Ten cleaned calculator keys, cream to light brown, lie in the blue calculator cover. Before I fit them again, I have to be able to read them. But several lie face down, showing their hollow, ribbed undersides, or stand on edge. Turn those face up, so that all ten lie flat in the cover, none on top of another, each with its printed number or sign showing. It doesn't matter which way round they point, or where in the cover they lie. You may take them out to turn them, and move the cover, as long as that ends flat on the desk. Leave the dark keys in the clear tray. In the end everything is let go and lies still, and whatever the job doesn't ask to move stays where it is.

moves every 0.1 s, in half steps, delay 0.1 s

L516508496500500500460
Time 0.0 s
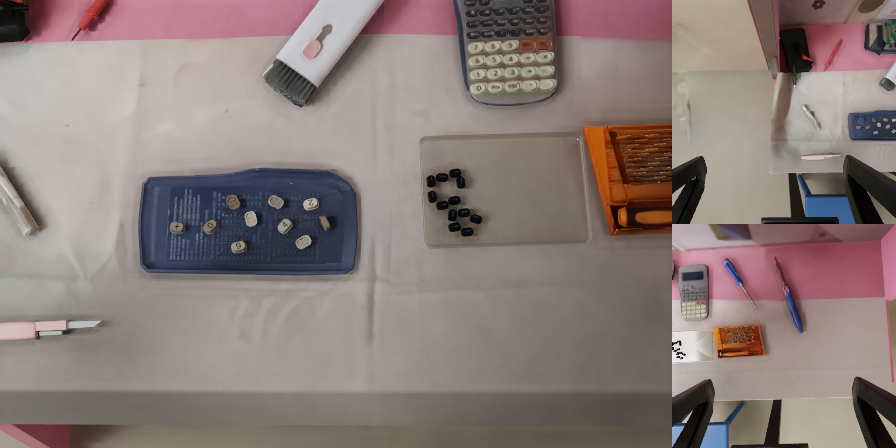C571 R589636319501587549600501497098 L410636322500588547600502498098

L533516492500500500460
L564534482502498500460
L586540474506494500471
L597552468508490498482
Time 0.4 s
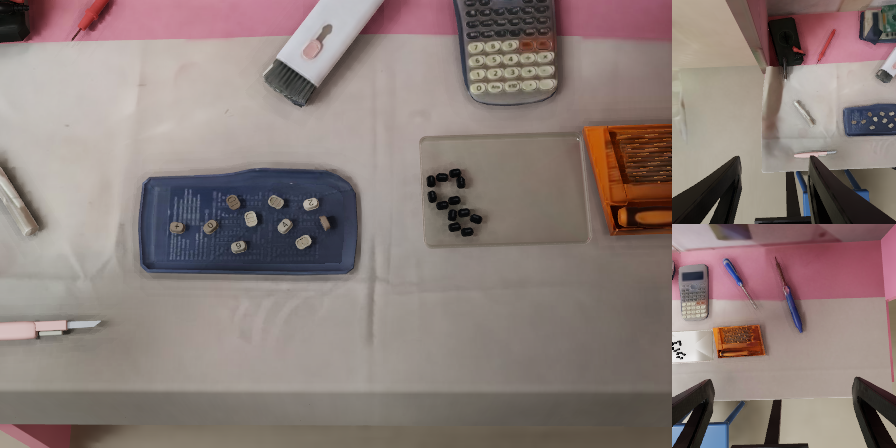C571 R589636319501587549600501497098 L418642321501590544600501494041

L591560469506484499495
L588572472504480499500
L587578476506478499500
L585586479508478498500
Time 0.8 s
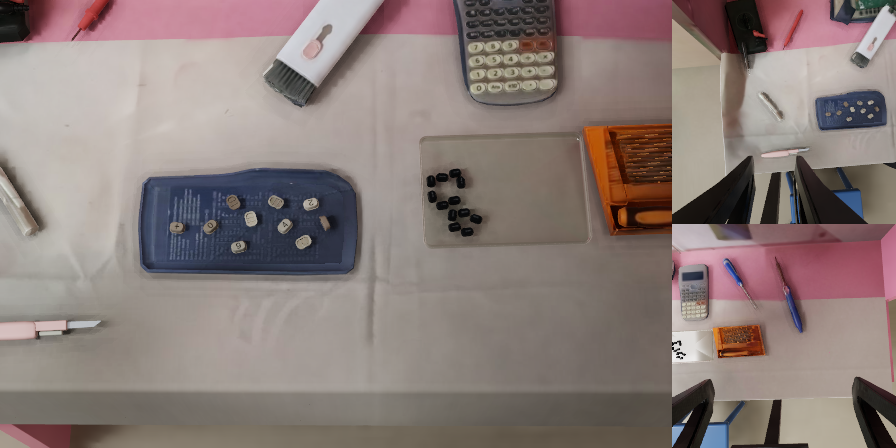C571 R589636319501587549600501497098 L438654315503589545600502490030

L582590482508478498500
L582598484508478498500
L585608487506478499500
L587622485504480499500
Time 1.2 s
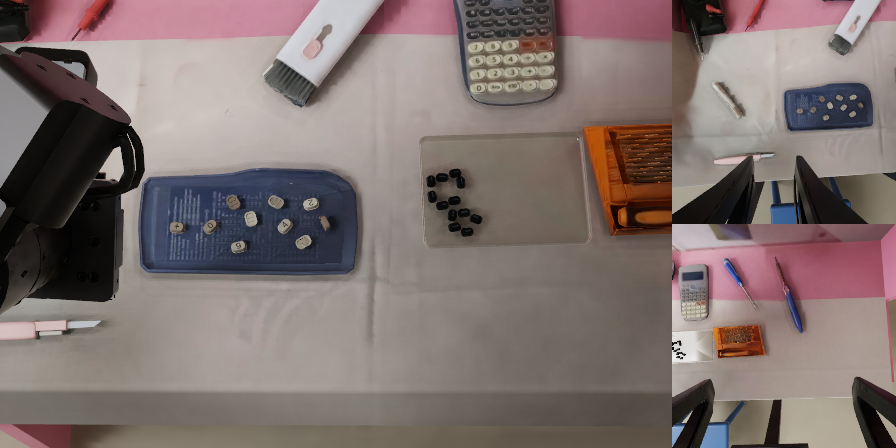C571 R589636319501587549600501497098 L455672311502588547600501493030

L587626486504480499500
L573612488504482501500
L558598492504484501500
L536564497504486501500
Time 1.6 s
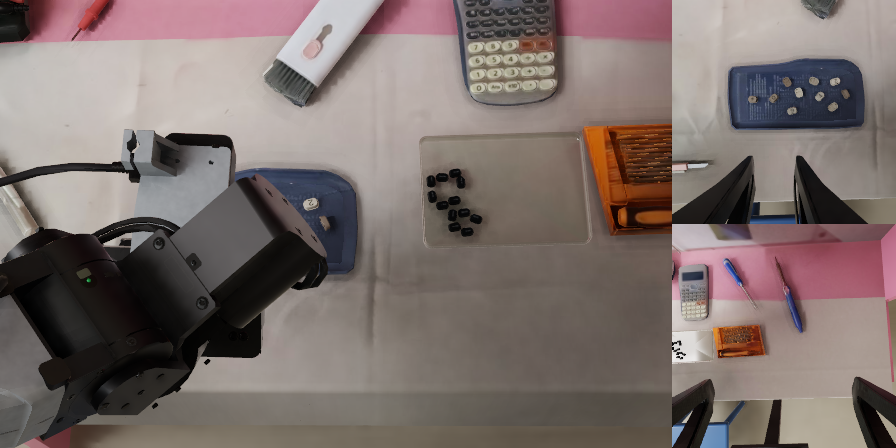C571 R589636319501587549600501497098 L471693309500588547600501497030

L523542500504488501500
L511518503506492499500
L505506505506494499500
L499500504
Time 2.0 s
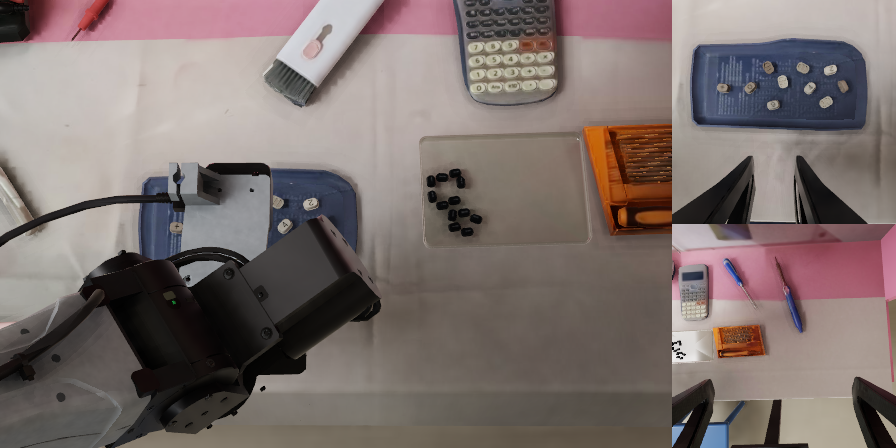C571 R589636319501587549600501497098 L475700308498588547600501501030

L501498504
hold
hold
hold
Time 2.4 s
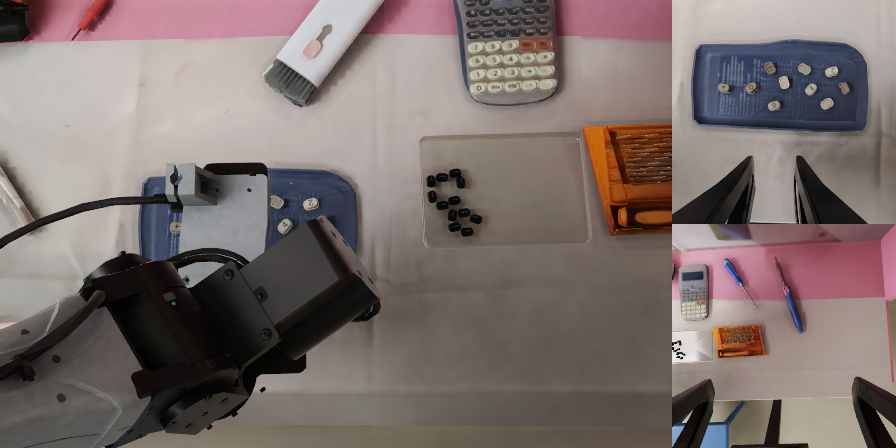C571 R589636319501587549600501497098 L475700308498588548600501502030

hold
hold
hold
hold
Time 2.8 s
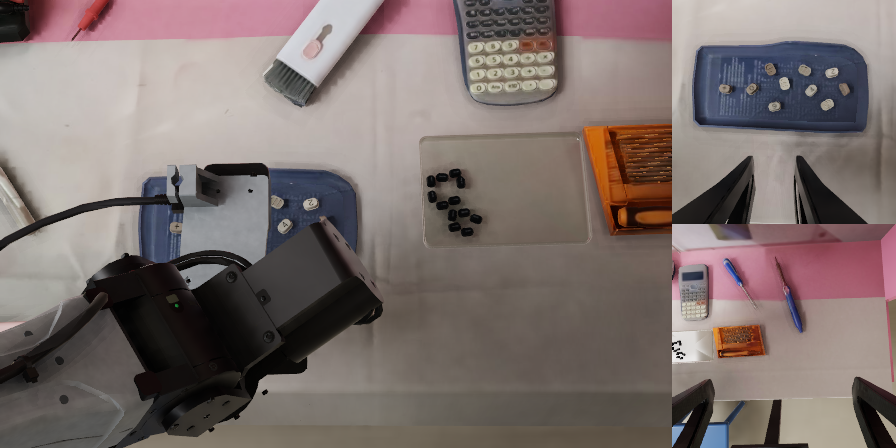C571 R589636319501587549600501497098 L475700308497587549600502502030

hold
hold
hold
L500494516508490498500
L500488535516478496500
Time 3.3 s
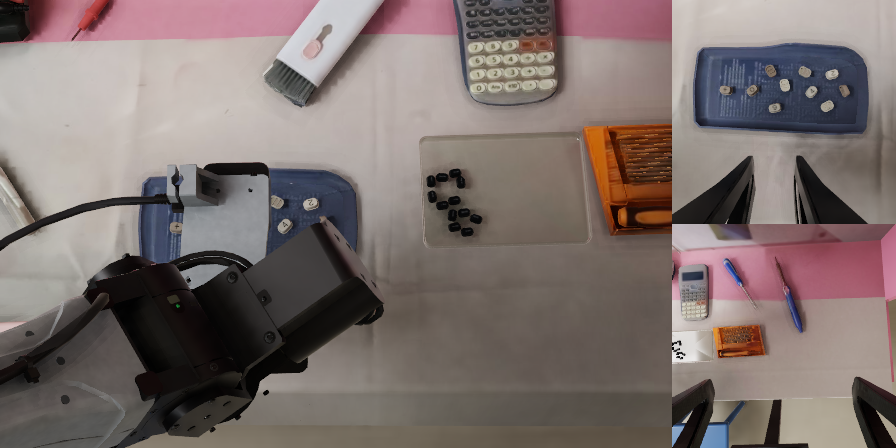C571 R589636319501587549600501497098 L475700309497587550600502503030

L499488572530452497500
L504486606544430493500
L503490611546428495500
L494492598543432498500
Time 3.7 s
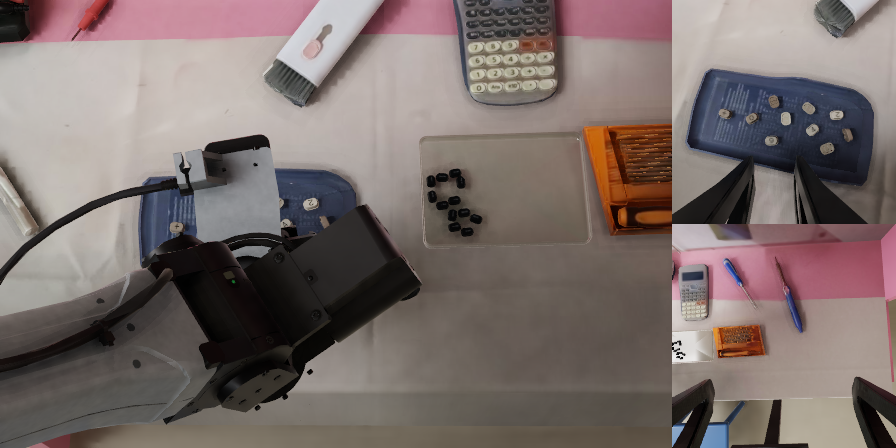C571 R589636319501587549600501497098 L476702317485580558597502523030

L488494569531450500500
L489496546521466501500
L489496530513478501500
L493496520508486500500
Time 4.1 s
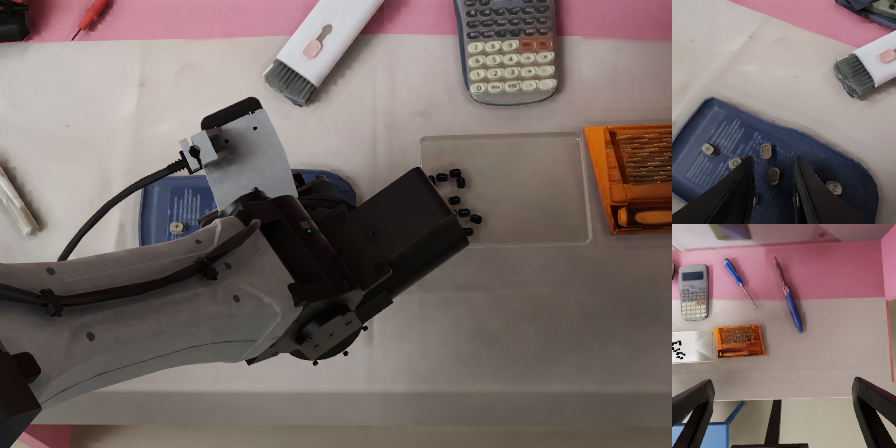C571 R589636319501587549600501497098 L476705327469571563589498546030

L496492516506492499500
L497490513504494499500
L497490513
L497490513
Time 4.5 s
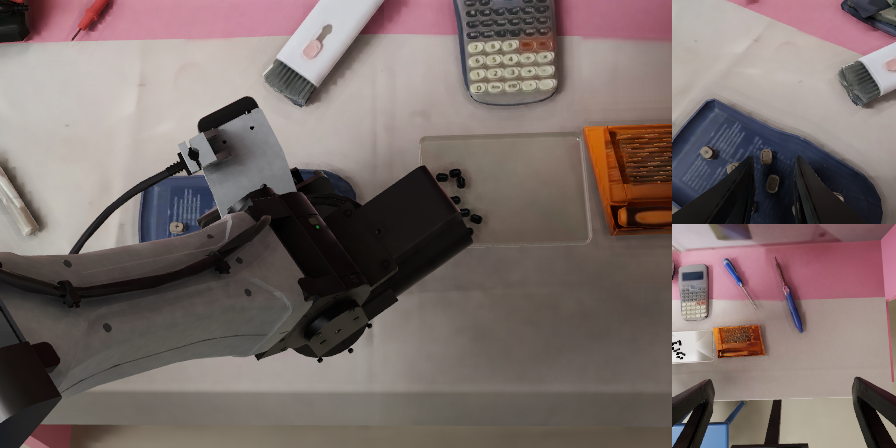C571 R589636319501587549600501497098 L475705327467570563588497548030

L497490513
L497492513
L497490513
L497490513
L499492513
L499492513
L499490513
L499490513
L499490513
L497490511
L497492511
L498492509
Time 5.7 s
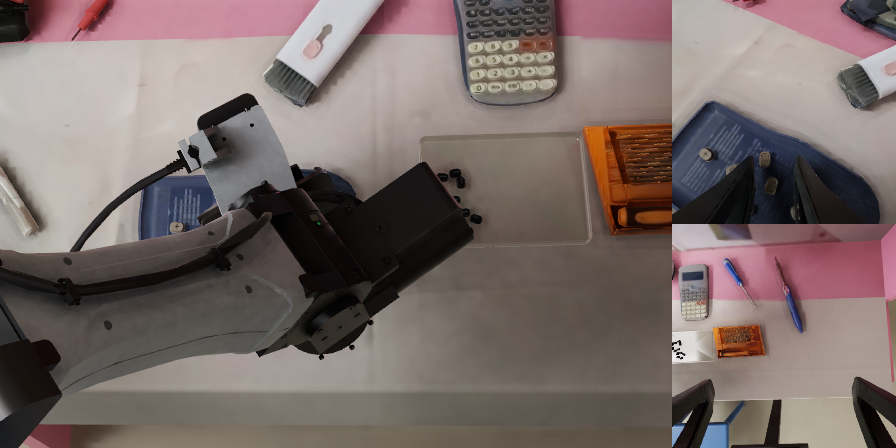C571 R589636319501587549600501497098 L475704328467570563587497549030

L498494509
L498494509
L498494509
L500494508
L500494508
L500496506
L497498503
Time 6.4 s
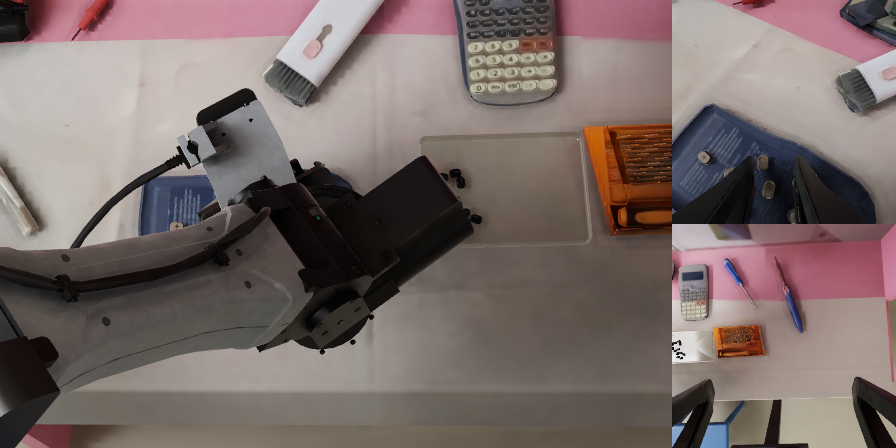C571 R589636319501587549600501497098 L475704328467570564587497549030

L497498503
L497498503
L491498504501500506490
L484502504502498510490
L486508501501500512495
L488514501499500511500
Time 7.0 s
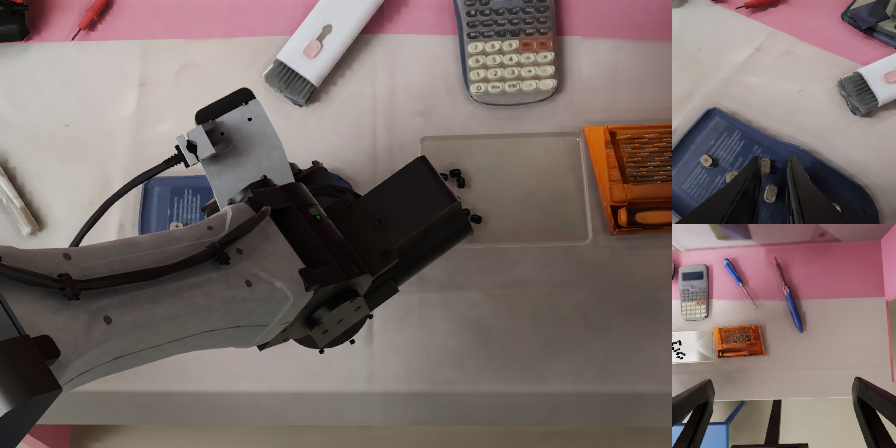C571 R589636319501587549600501497098 L475704329465568564587498549021

L492512500498500507500
L493512498496500507500
L493514498496500507500
L494514500497500505500
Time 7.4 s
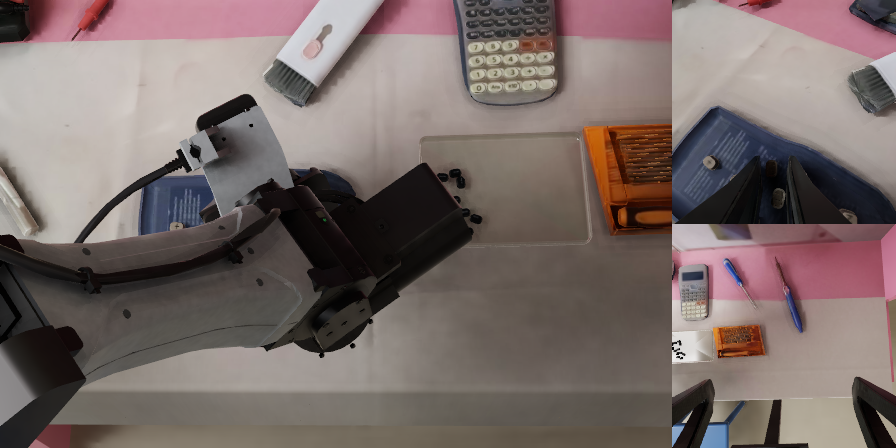C571 R589636319501587549600501497098 L473706328462568563587502549021

L496512501497500505500
L496516499497500505500
L495518497495500505500
L500500500500500500500
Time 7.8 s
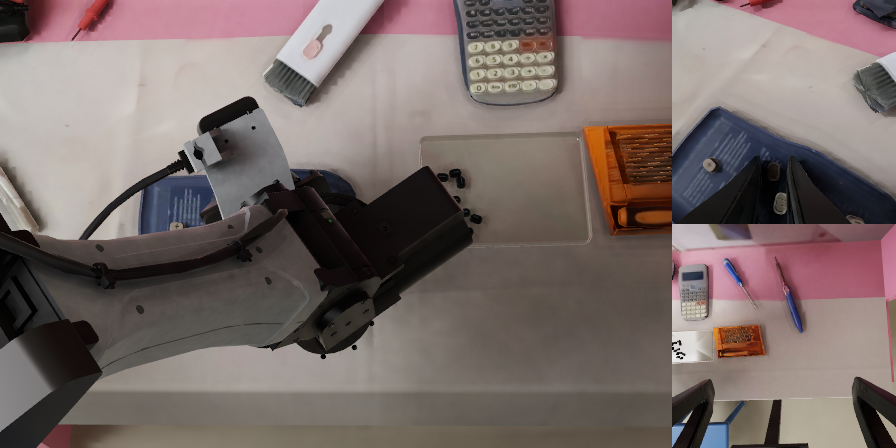C571 R589636319501587549600501497098 L473707329460566564587504550021

L500500500500500500500
hold
hold
L500500500500500500485
L500500500500500500485
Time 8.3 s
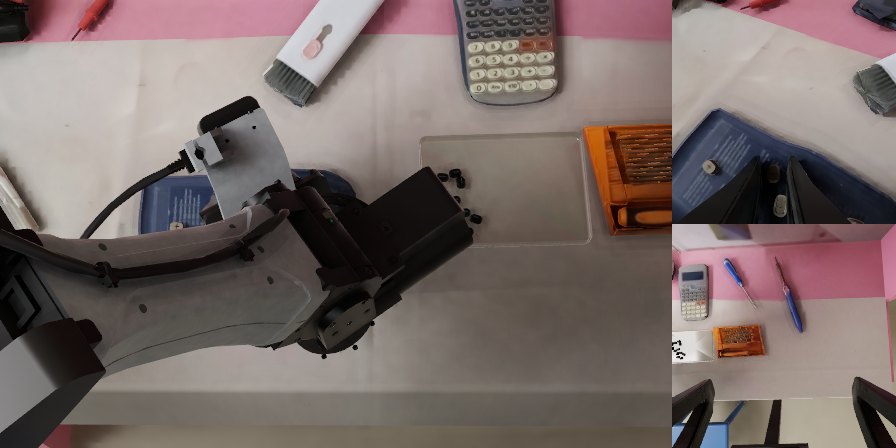C571 R589636319501587549600501497098 L473707329460566564587505550016

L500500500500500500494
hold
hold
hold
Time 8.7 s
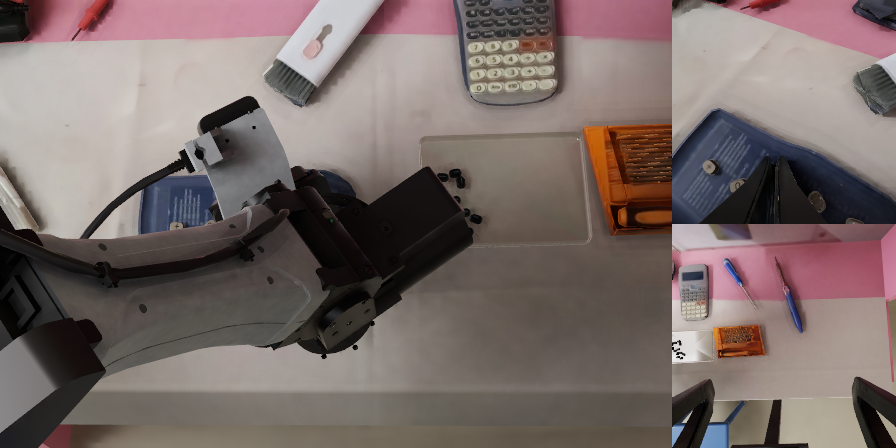C571 R589636319501587549600501497098 L473707329460566564587505550006

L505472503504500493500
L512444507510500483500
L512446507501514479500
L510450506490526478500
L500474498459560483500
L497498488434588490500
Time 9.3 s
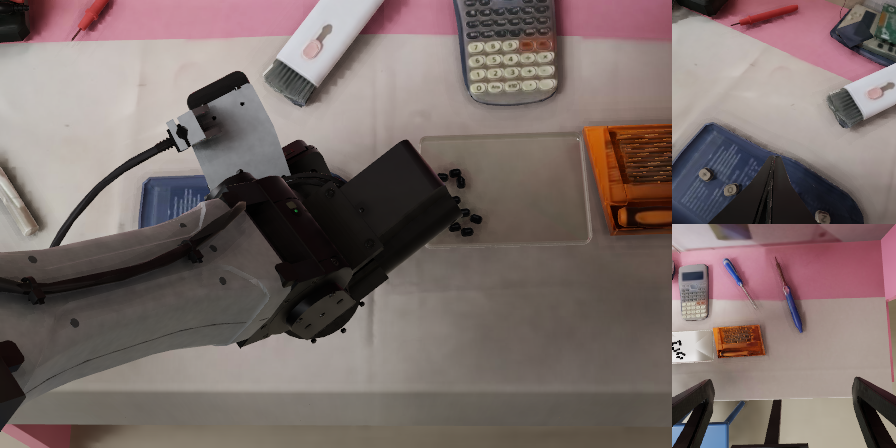C571 R589636319501587549600501497098 L474700331471569566589494545001

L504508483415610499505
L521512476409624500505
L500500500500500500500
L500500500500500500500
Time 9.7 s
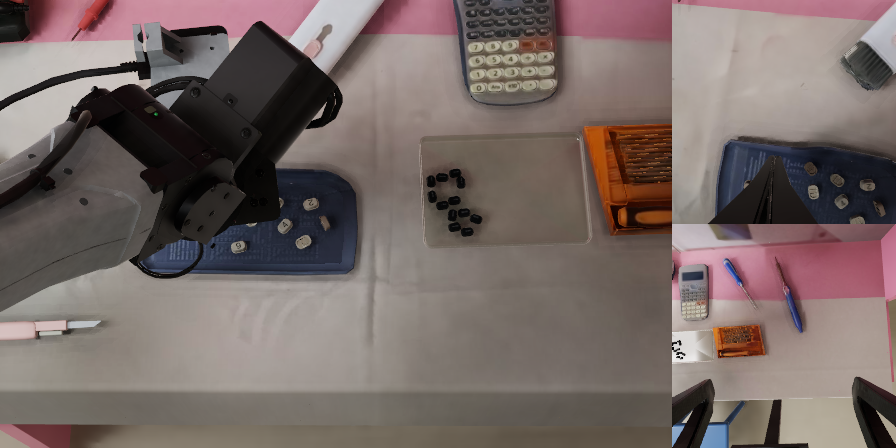C571 R589636319501587549600501497098 L469701332490590543599505512001

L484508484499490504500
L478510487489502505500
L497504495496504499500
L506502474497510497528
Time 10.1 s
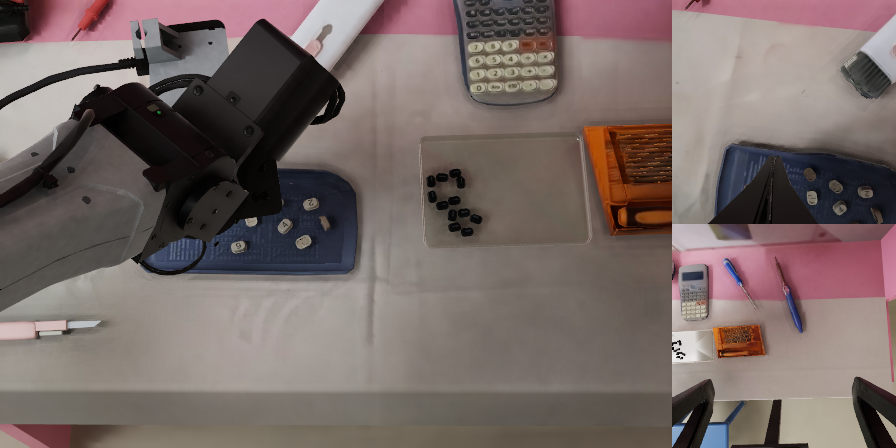C571 R589636319501587549600501497098 L468700332487589544598506516001

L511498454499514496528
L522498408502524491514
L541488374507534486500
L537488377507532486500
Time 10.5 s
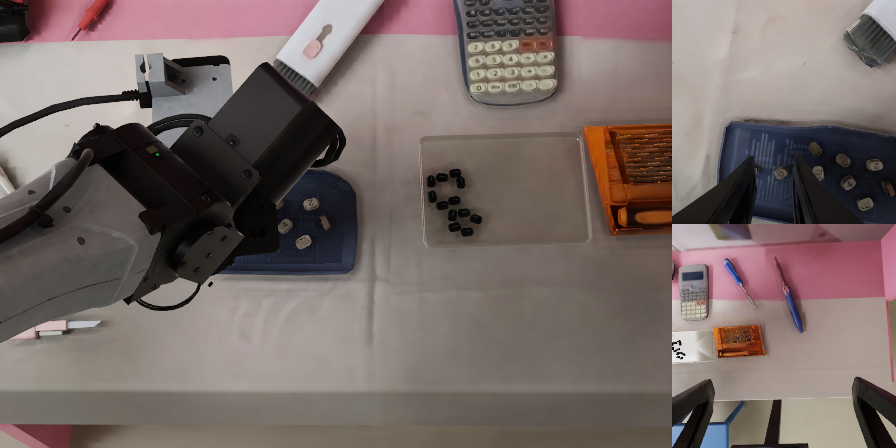C571 R589636319501587549600501497098 L469702324490589545599507509028

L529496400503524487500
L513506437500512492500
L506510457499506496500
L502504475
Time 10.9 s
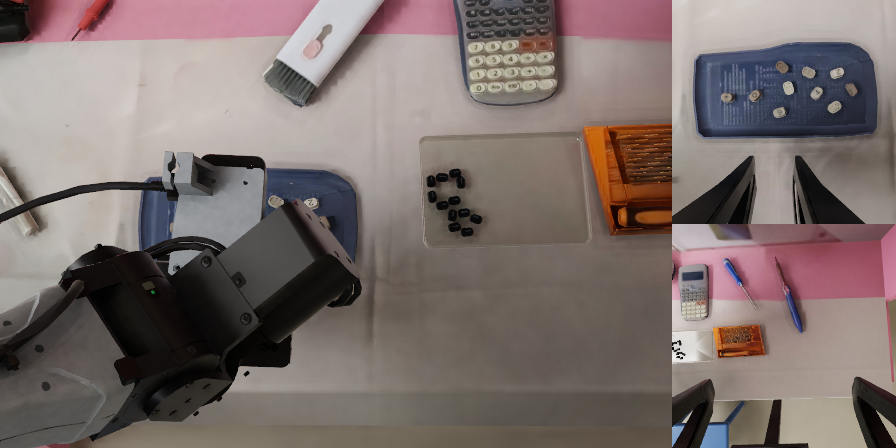C571 R589636319501587549600501497098 L473702309499588547600503495028

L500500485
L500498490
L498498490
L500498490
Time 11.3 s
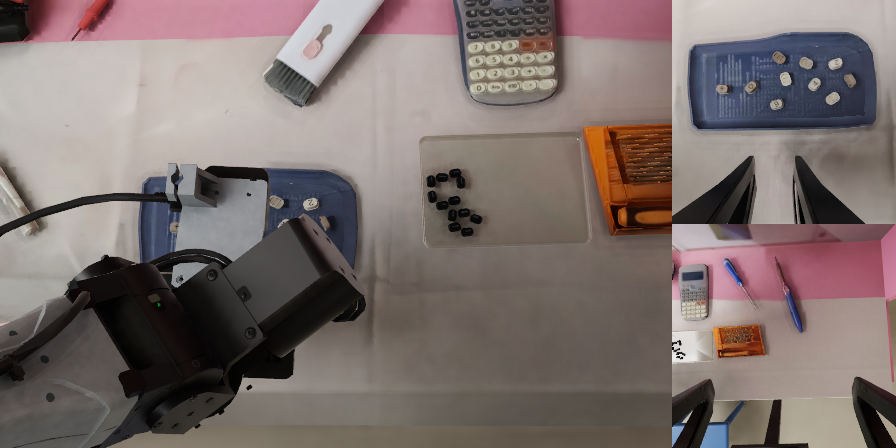C571 R589636319501587549600501497098 L474702308500588547600503496028

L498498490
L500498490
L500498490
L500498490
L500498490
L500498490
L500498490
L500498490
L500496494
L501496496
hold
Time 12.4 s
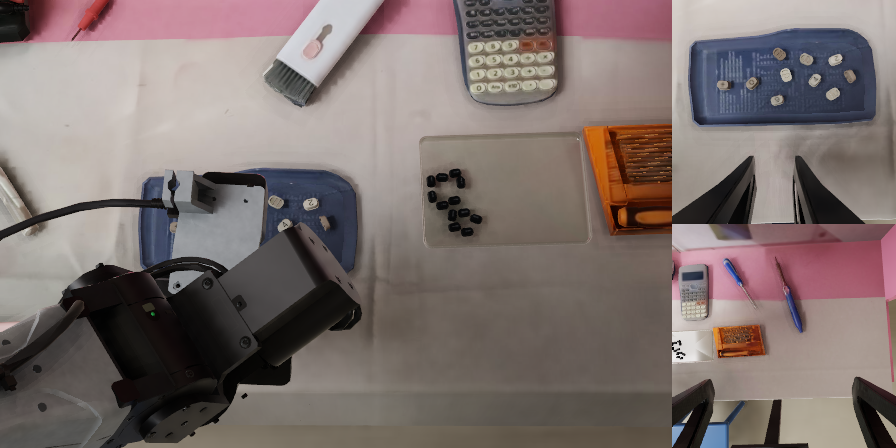C571 R589636319501587549600501497098 L474702307501588547600502495028

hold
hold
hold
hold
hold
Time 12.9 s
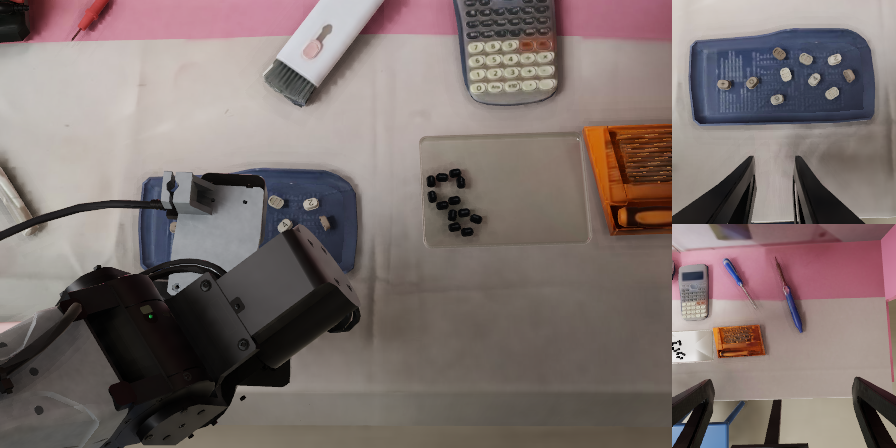C571 R589636319501587549600501497098 L474702307501588547600502495028

hold
L502494508487496499500
L502488518475492498500
L516488541447482493500
L530496561425474488500
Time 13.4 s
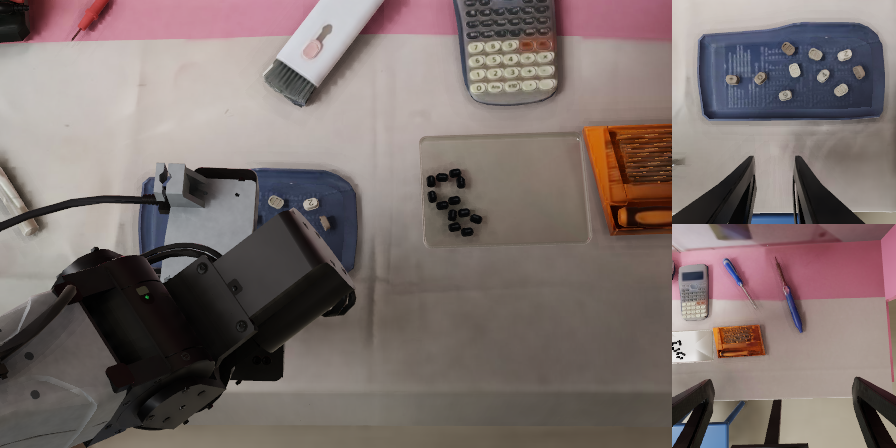C571 R589636319501587549600501497098 L472701307498592539600503498028

L537508567411474481500
L545512563406474472500
L546514550420480468500
L546516542434484467500
